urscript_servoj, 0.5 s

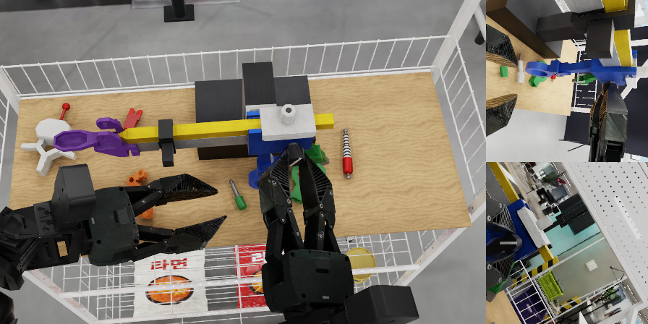R joints 4 -10 42 -100 -27 -20 -39, 513 -41 187, 100 0 1, 0 -87 -49, 21. L joints -32 41 -57 -73 38 -7 -45, 507 56 79, 24 -91 -34, -97 -26 0, 35. Camera 239 38 774, 43 -3 -90, -8 -100 0
servoj([0.0766, -0.1815, 0.7297, -1.7468, -0.4733, -0.3443, -0.6779]) # right
rq_move(197) # right
servoj([-0.5596, 0.7072, -0.9885, -1.2807, 0.6588, -0.1136, -0.7809]) # left
rq_move(161) # left

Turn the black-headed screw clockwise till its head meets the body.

servoj([0.0559, -0.1394, 0.7885, -1.6746, -0.8096, -0.6336, -0.5226]) # right
rq_move(255) # right
rq_move(157) # left
